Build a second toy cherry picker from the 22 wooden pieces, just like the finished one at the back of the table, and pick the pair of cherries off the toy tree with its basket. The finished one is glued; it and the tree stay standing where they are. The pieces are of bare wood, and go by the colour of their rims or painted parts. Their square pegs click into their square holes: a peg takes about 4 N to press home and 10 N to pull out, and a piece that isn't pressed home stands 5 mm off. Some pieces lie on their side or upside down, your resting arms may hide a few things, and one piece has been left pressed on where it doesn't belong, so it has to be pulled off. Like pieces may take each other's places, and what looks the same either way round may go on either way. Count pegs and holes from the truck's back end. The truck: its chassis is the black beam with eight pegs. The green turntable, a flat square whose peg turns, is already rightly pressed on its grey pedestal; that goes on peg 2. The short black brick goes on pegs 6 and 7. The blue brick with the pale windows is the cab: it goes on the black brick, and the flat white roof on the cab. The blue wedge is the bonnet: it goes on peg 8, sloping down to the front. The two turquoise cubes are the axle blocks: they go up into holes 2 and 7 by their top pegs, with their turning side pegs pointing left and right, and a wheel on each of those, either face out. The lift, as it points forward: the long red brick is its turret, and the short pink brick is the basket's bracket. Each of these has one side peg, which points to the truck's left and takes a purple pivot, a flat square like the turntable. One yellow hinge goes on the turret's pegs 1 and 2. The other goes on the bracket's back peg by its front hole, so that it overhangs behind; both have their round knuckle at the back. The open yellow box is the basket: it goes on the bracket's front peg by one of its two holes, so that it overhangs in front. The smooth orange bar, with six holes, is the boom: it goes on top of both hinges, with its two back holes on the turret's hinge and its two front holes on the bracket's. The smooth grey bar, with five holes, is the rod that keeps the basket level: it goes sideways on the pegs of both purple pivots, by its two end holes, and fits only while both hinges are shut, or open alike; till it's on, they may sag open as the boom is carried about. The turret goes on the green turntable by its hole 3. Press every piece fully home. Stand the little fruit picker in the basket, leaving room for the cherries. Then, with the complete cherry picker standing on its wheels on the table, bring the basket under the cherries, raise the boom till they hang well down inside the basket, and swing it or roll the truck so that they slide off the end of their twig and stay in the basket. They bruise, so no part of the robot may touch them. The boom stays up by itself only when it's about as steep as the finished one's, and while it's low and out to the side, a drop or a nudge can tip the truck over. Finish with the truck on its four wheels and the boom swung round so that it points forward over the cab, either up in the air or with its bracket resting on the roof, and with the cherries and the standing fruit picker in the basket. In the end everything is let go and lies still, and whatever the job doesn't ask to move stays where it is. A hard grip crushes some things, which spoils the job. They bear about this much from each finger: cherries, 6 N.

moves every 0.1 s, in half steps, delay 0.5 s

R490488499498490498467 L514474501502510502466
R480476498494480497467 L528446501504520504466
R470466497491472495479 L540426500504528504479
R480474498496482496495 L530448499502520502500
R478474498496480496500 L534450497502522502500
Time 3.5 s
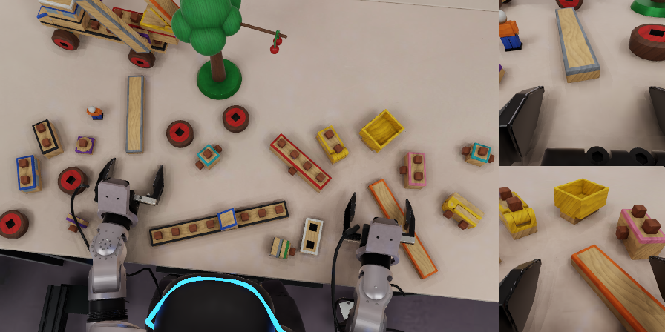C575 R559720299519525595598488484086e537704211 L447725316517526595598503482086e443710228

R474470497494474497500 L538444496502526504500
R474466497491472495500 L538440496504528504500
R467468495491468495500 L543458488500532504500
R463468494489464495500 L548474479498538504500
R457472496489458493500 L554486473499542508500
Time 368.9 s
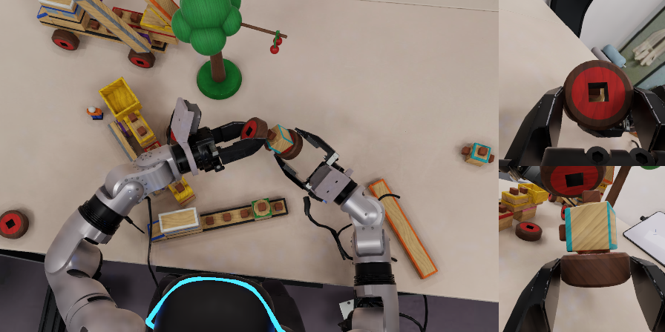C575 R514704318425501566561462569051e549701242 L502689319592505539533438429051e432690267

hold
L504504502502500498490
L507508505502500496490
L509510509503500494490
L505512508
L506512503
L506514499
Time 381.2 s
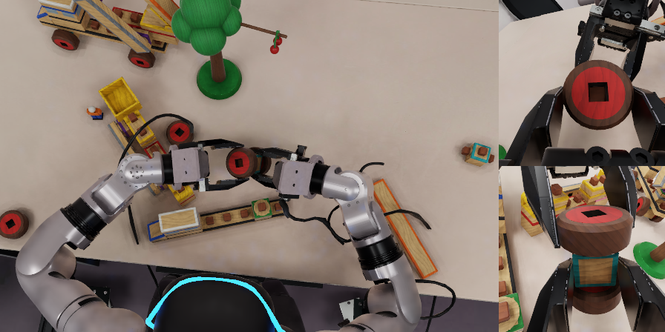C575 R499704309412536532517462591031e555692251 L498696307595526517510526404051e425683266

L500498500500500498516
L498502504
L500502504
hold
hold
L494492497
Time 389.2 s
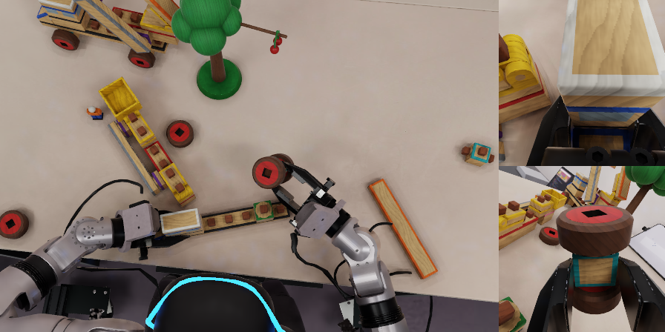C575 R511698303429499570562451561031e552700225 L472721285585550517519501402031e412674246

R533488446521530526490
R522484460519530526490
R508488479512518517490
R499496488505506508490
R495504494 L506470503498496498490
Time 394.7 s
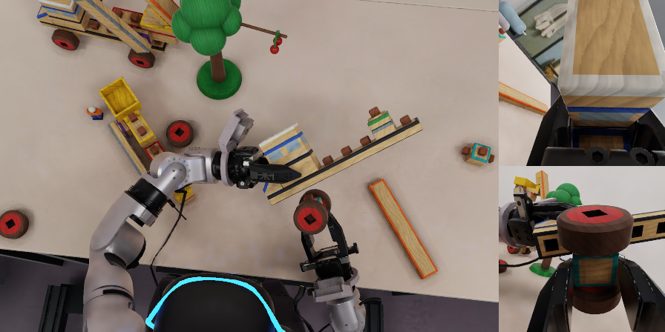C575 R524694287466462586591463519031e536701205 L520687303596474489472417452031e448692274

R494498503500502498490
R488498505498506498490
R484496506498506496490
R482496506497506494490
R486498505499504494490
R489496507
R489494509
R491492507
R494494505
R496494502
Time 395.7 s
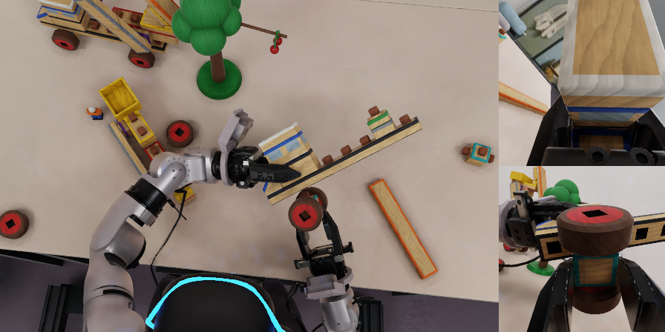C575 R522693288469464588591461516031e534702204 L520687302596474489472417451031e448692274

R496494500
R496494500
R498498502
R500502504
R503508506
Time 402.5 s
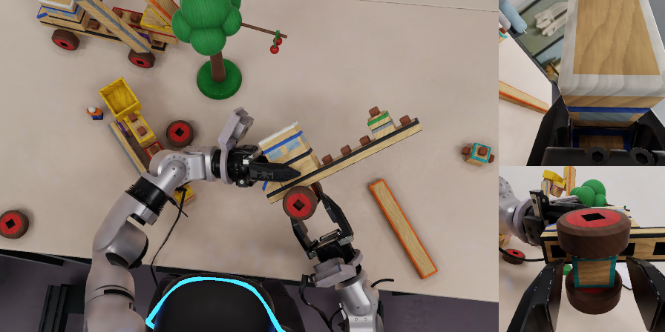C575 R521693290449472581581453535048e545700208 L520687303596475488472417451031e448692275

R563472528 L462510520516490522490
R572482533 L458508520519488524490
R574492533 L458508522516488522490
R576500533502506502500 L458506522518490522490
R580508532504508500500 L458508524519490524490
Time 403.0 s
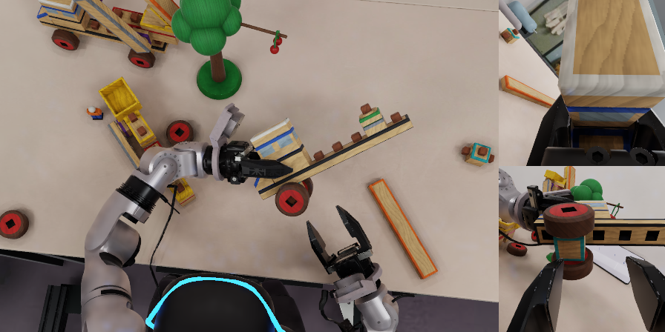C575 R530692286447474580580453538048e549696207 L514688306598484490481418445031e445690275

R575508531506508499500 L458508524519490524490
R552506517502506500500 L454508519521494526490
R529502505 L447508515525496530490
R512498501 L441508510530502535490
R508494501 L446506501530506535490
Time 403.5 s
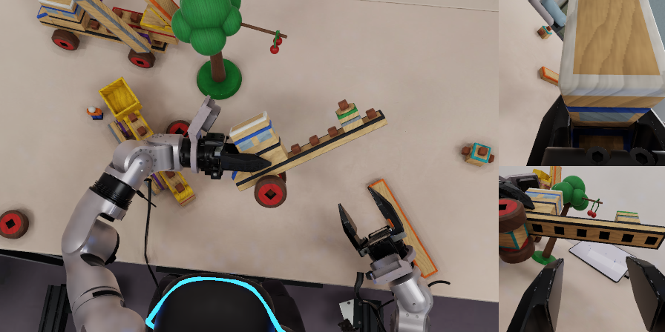C575 R543690293447472580581454537048e555695214 L505690310600503497500425434031e437686274

R508494501 L457506494529512533490
R508494501 L465506489527516531490
R508496501 L484506483527524527490
R504498502 L496506480527526525490
L508506475526530521490
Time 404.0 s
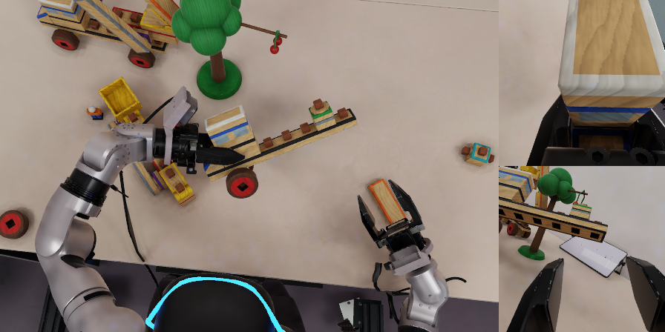C575 R548692295449471581582454536048e556696219 L494691312597525499515441421031e431679274

L510508475528530521490
L516514476530530519490
L521520474530530517490
L525530473531530513490
L530536475533530511490
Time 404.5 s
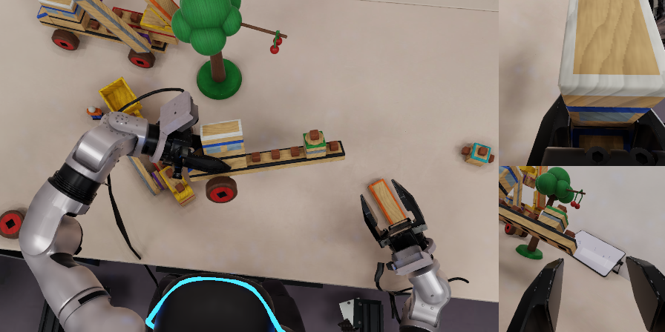C575 R549691296449471581582454535048e556695219 L492691307589545488507460409031e430673274

L534542475535530509490e517526506
L532544479533526507490e519526504
L519530490524516504490
L512524501520508502490
L508530503512504503490
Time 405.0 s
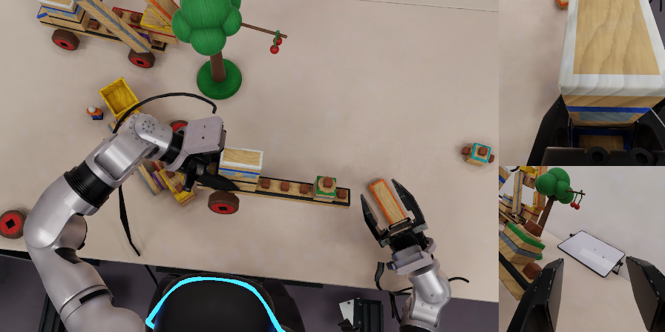C575 R549691296449471581582454535048e556695219 L498696299578558477486481403031e432672276

L510532501510504501490
L507526505510502501490
L505522508510500501490
L505520508508500501490
L505518506508500501490
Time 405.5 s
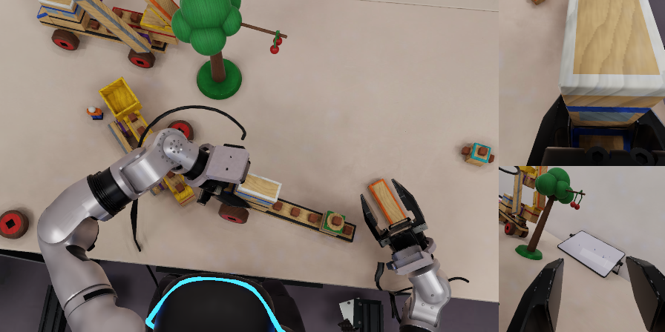C575 R549691296449471581582454535048e556695219 L503703293572564473470495405031e435676277

L505518506506500499490
L505518508506498499490
L505512508
L501506512504496500490
L499504512504494500490
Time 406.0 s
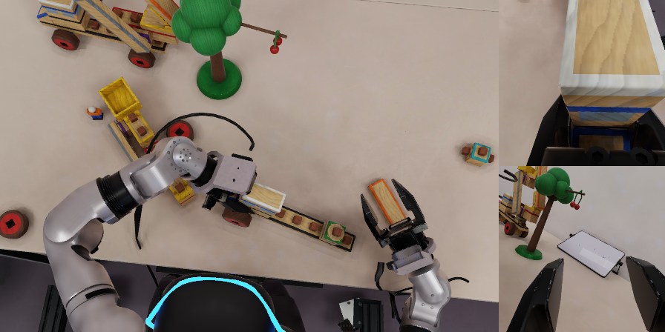C575 R549691296449471581582454535048e556695219 L504707292570566473465499406031e436678277

L499504512504494500490
L499502510
L499502510
L499500508
L501500506
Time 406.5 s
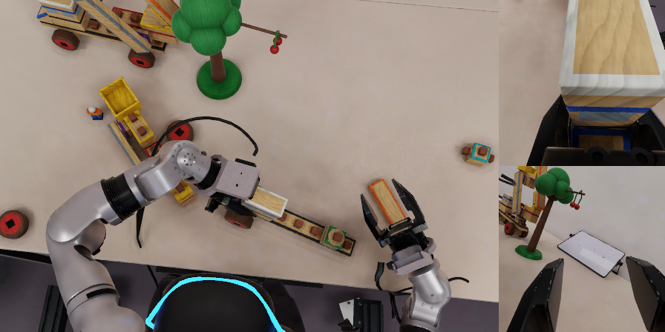C575 R549691296449471581582454535048e556695219 L505709291569567473463500407031e437679277

L500500504
hold
hold
hold
hold
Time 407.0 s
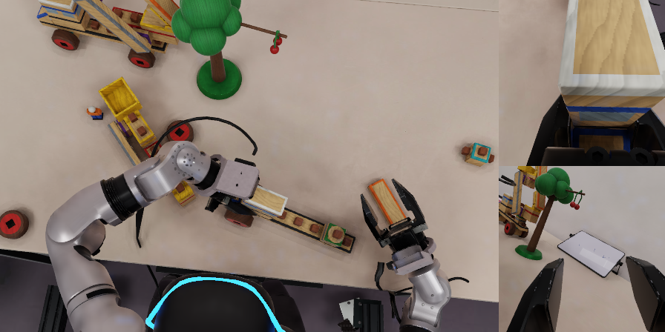C575 R549691296449471581582454535048e556695219 L505710292570567475465502406031e437679277

hold
L500502502
L502504502498500502490
L504508502
L504510500
L500512500
L500512498
L500512496
L501512494
L499512494
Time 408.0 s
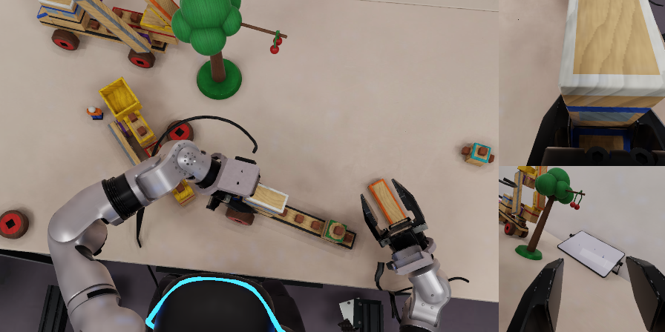C575 R549691296449471581582454535048e556695219 L505711293570567476467501406031e437679277

L499510494
L498510496498502504518
L498510496498502504518
L498510496498502502516
L498504496
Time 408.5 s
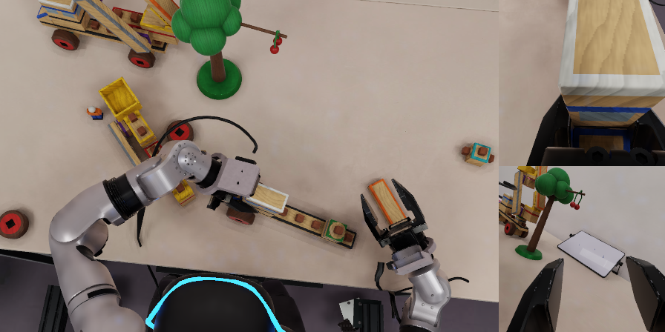C575 R549691296449471581582454535048e556695219 L505711293571567476466502406031e437680277

hold
hold
hold
R526504516495512509522 L498490500
R550506533490526517522 L498480500
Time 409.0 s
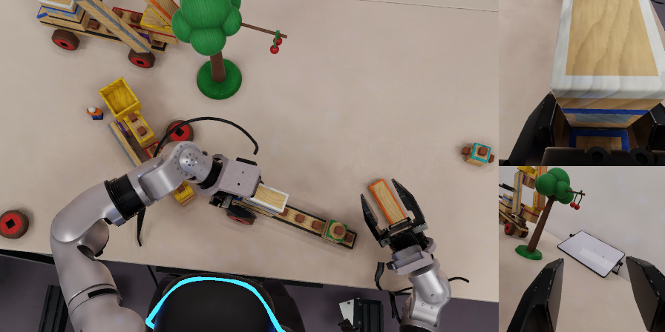C575 R549691296449471581582454535048e556695219 L505712293570567475465502406048e437680277

R569510543486534523513 L498454502
R575514545484538526500 L502432502
R576518541483538526500 L500418500
R578522536483538526500 L500414498
R553516523488526517500 L500442498
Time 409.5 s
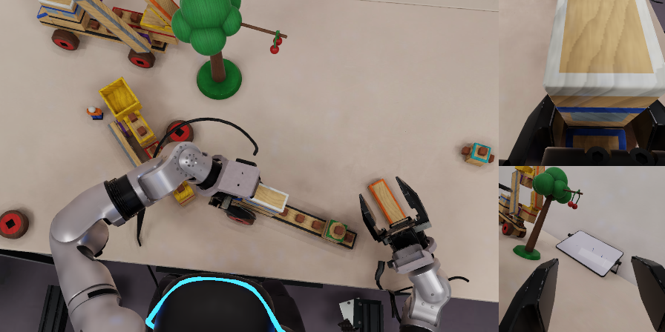C575 R552691298454471584585457531068e557696220 L505712293569568475465501406048e437679277

R552518521488526517500 L502470498
R561522522486530520500 L502490500
R571526525484536524500 L502492502
R575530523482538524500 L502492502
R572536515480538524500 L502492502
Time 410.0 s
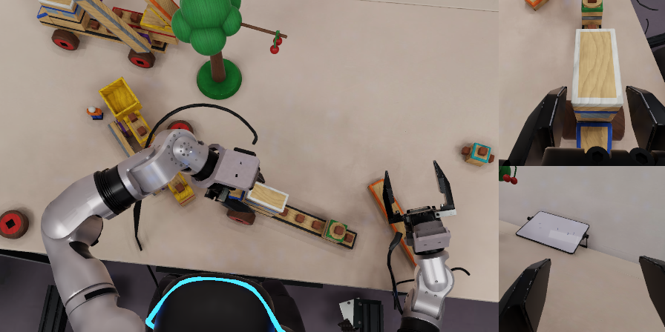C575 R566694307482476595596474512070e557696222 L504697293569568476465502406048e437673279

R569540511478536522500 L500494502
R567544505478536522500 L500496502
R567544503478536520500
R562548498478538520500
R560548494476536521500
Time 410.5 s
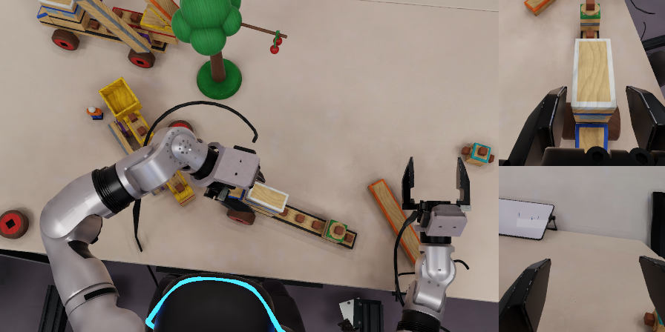C575 R579699312508486599599488490070e557696225 L504697293569567475465501406048e437672279

R553548491476536521500
R547548487476532519500
R533536489481524514500
R528530497487516509500
R524522504491512507500
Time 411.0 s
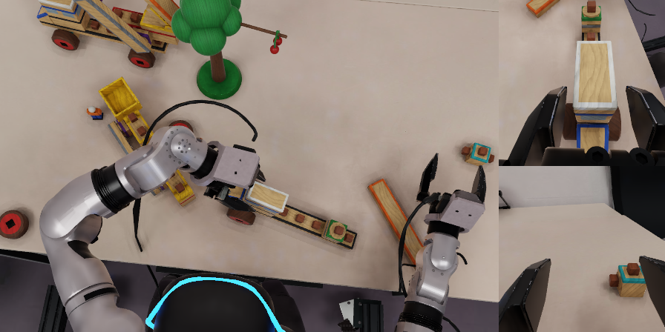C575 R592708312535505594594498465070e558696228 L504696293570567475465501406048e437672279

R525520506492510505500
R519520504492508505500
R515518505492506503500
R513516505492506503500
R513516505492506503500
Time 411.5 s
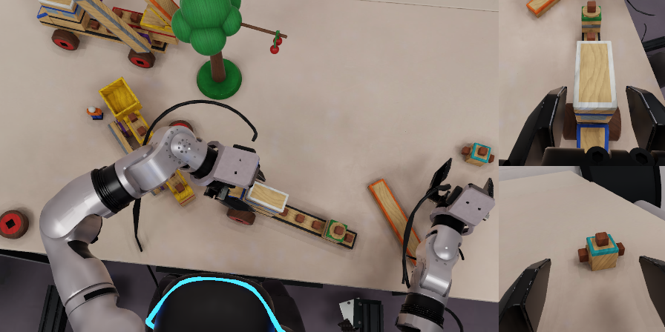C575 R600715312549520585587502450070e558696231 L504696293570567475465501406048e437672279

R513514507494504503500
R509512505494502503500
R504508502
hold
R498500504
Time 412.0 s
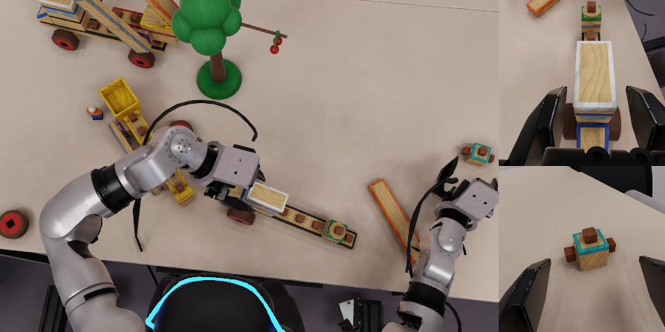C575 R603719313553525581583502445070e558695235 L504696293570567475465501406048e437672279

R498500504
R498500504
R498500502
R498500502
hold
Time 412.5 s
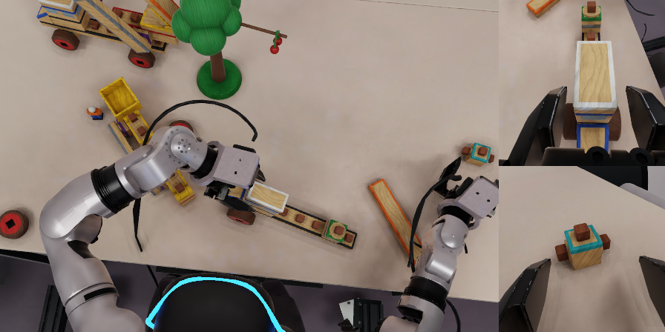C575 R605720313554528579582503443070e558695237 L504696293570567475465501406048e437672279

hold
hold
hold
R503500510502498500500
R506500518502496498500
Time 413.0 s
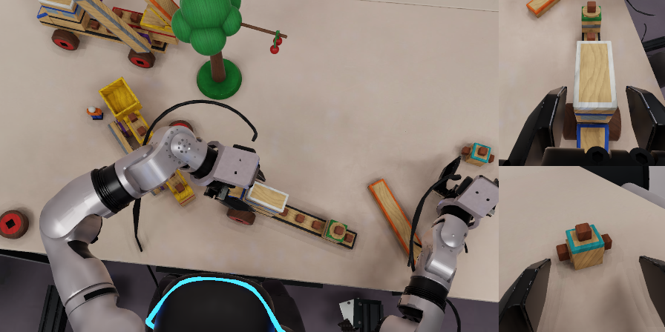C575 R605720313554528580583502444070e558695238 L504696293570567475465501406048e437672279

R510504521
R510510515
R511510513
R507510507
R505510510
R503510512
R503508510
R502510504
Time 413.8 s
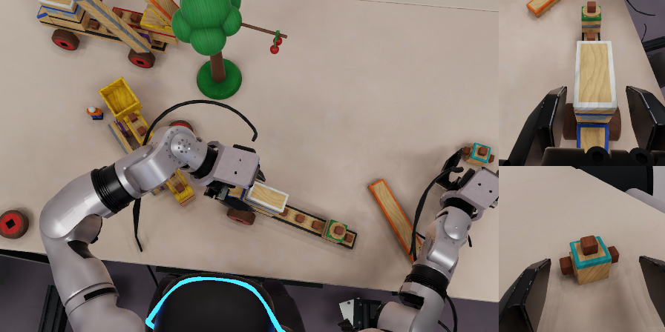C575 R607720317552526581584502445070e558693243 L504696293570567475465501406048e437672279

R500508504
R498504504500498500460
R496504502500498500460
R494502503500498500460
R496502502500498500462
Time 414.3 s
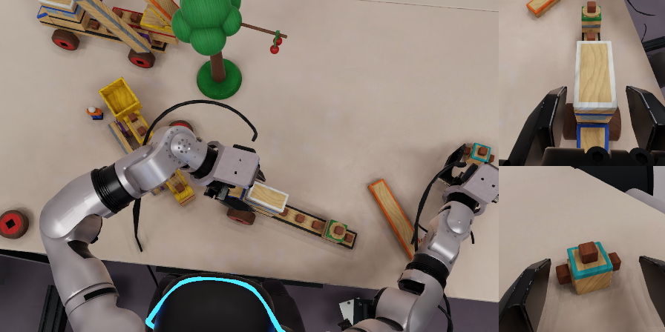C575 R608721319553527581583501445070e557692248 L504696293570567475465501406048e437672279

R496502502500498500464
R496502502500498500464
R496502502500498500464
R496502502
hold
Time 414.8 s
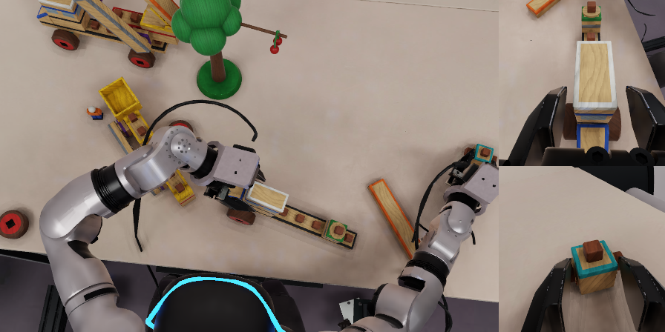C575 R609721319552527581584501445036e557691249 L504696293570567475465501406048e437672279

hold
hold
hold
R500502500500500500518
R500502500500500500518
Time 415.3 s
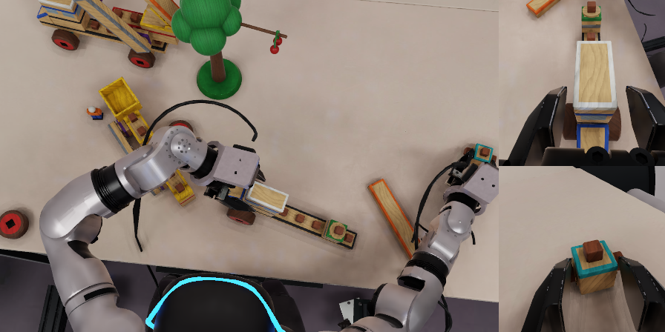C575 R608722320552526581584501446036e557691249 L504696293570567475465501406048e437672279

R500502498500500500516
R502496500
R504494500
R504496498
R504496498
R495492486
R487492475
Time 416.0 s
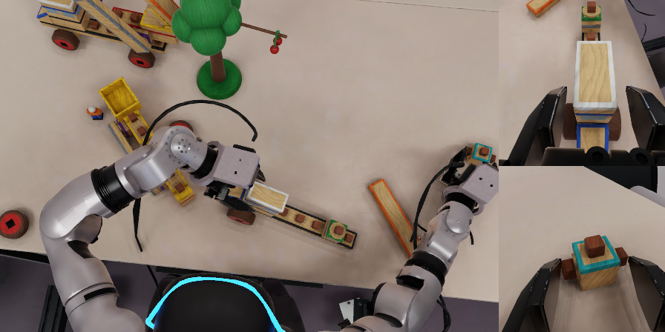C575 R608722320551527582585502447052e557692249 L504696293570567475465501406048e437672279

R486488481
R485484489
R491486487
R490490483
R493488487
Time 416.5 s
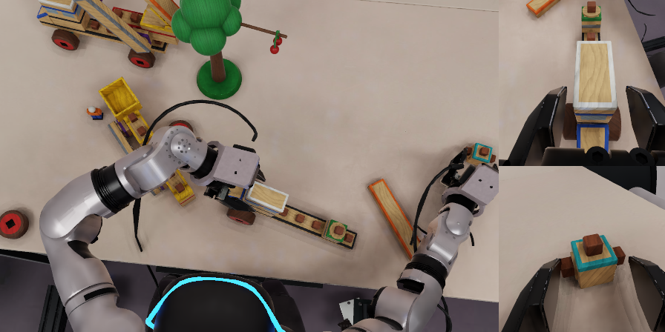C575 R607723317551527581585499447052e557693246 L504696293570567475465501406048e437672279

R495488486
R494490484
R496490484
R497492488
R501494492
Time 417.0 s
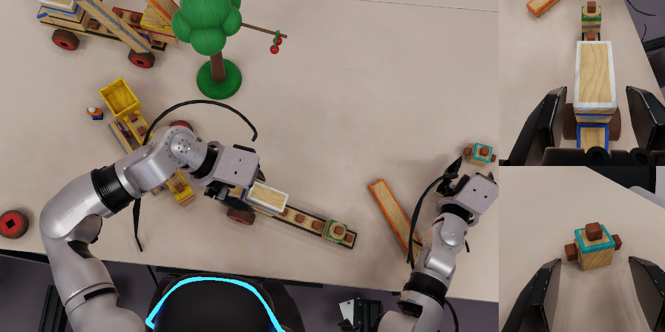C575 R604721314551527582585500448052e558695238 L504696293570567475465501406048e437672279

R503496494
R506498495
R506500495
R506500495
R506500495
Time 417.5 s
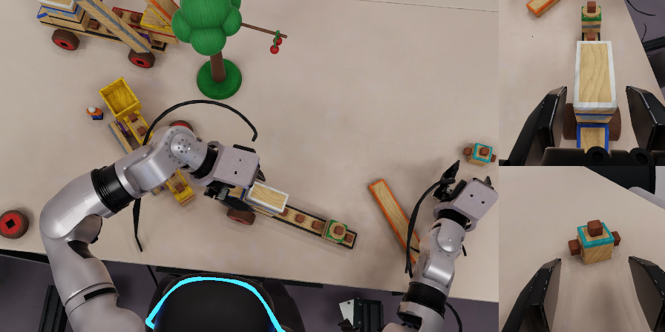C575 R602719312550526582585500448052e558695235 L504696293570567475465501406048e437672279

R506500495
R504502496
R502502496
hold
hold
hold
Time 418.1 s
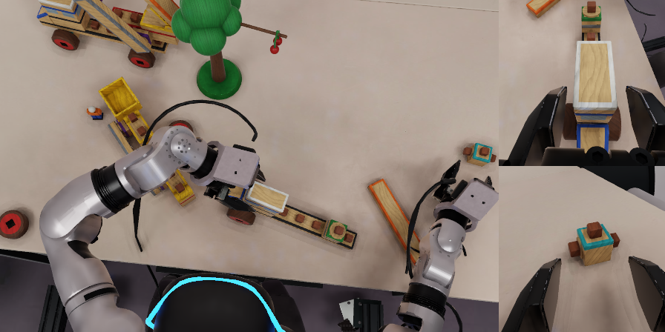C575 R602719312551526582585501447052e558695234 L504696293570567475465501406048e437672279

hold
R502496498490492505518
R505492493481484510518
R508494499479482510511
R507502507485486512500
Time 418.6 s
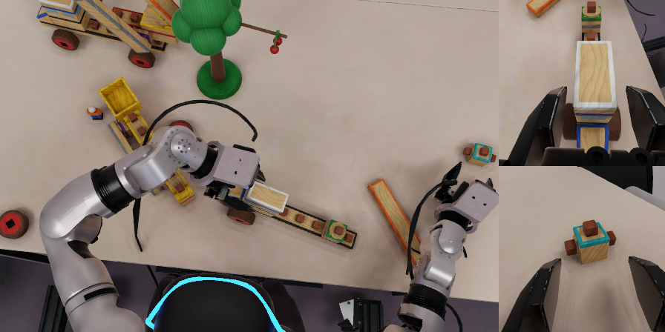C575 R603719311551526582585501447052e559695234 L504696293570567475465501406048e437672279

R507508511487488509500
R509510511487490509500
R509510505488492505500
R506510501492496503500
R502506498
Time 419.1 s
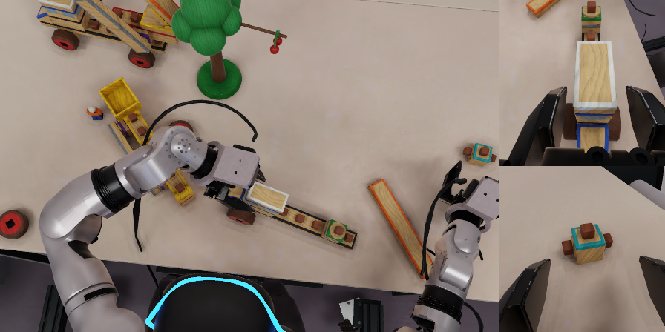C575 R604718311543536583589500454070e562691234 L504696293570567475465501406048e437672279

hold
hold
hold
hold
hold
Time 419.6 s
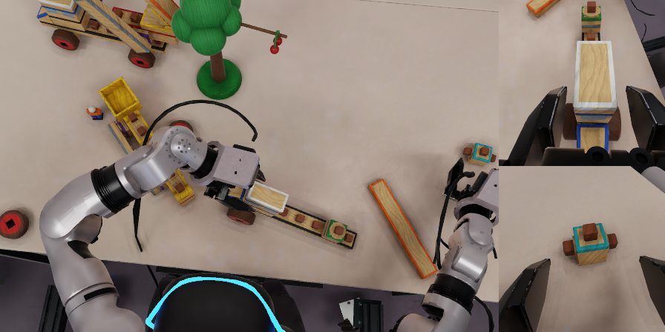C575 R605719313537543582591502458070e563688238 L504696293570567475465501406048e437672279

R505504510
R510506517
R514512519
R511520513
R507520509
R507516507
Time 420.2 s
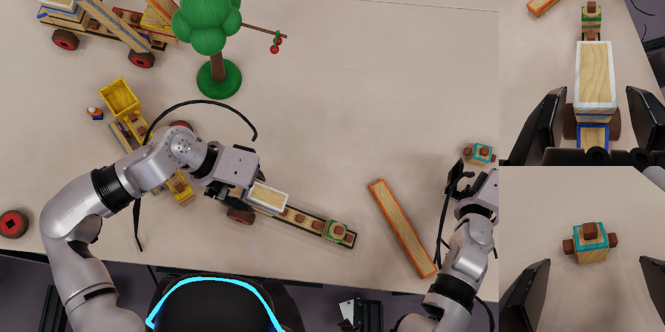C575 R605719313537543583591502459070e563687240 L504696293570567475465501406048e437672279

R505514510
R503514512
R503516508
R502516504
R500512502
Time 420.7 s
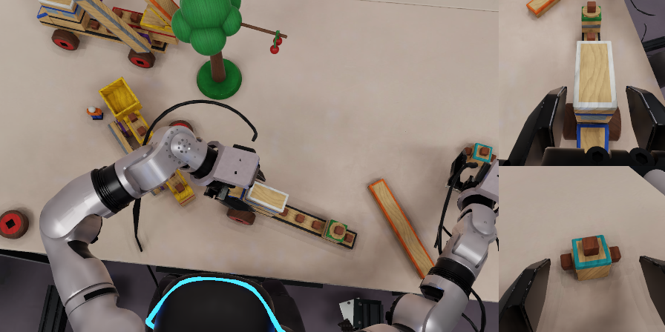C575 R608720317537542583591502458070e562686246 L504696293570567475465501406048e437672279

R498510500498498500460
R496506502498498500460
R494504503500498500460
R494504503500498498461
R494504503500498500466
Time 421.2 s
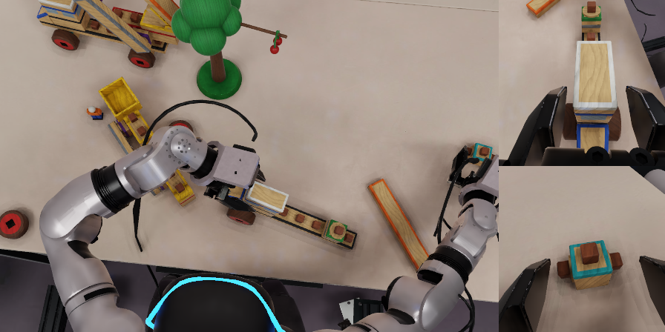C575 R609721319538542582591502458070e561684251 L504696293570567475465501406048e437672279

R496504502498500500466
R498506500498500502466
R498504500
R500504498
R500504498
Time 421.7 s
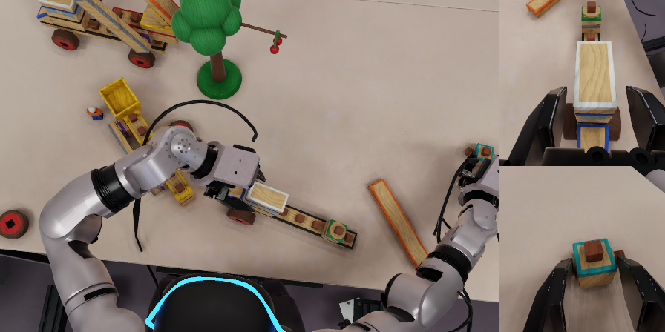C575 R609721320537542583591501459034e560684252 L504696293570567475465501406048e437672279

R500504498
R500504498
hold
hold
hold
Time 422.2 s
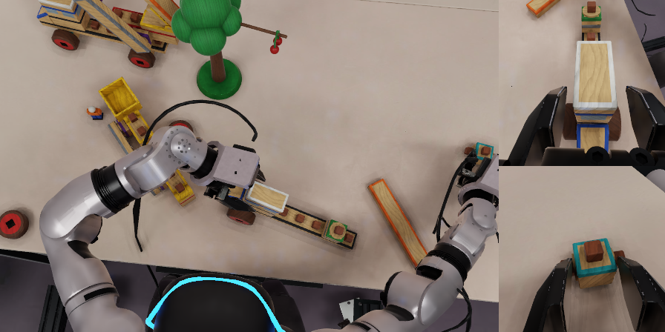C575 R609721320537542583591501459034e560684253 L504696293570567475465501406048e437672279

hold
R508476499492494501490 L491504507491490491524
R518448498484486500490 L479506512484482482524
R518446498486488499490 L481502510484482482514
R504458498489480493490 L483498512484482480500
R484476498489468489490 L479500514481478476500
R467466507494458481490 L470504519477472470500
